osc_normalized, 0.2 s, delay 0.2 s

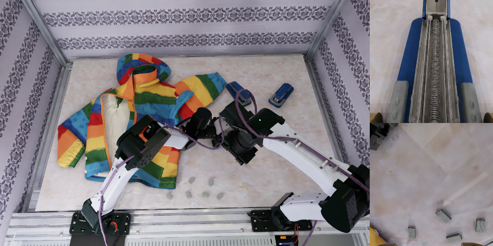R 188 -142 145, 8 15 -98, -72 -67 -17, 35. L 337 -178 11, 16 -91 -38, -98 -17 1, 59. Camera -150 8 953, 49 1 -87, -2 -100 -1

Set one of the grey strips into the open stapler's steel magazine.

[-0.077, 0.045, -0.058, -0.026, 0.031, 0.004, 0.29, 0.000, 0.000, 0.000, 0.000, 0.000, 0.000, 0.07]
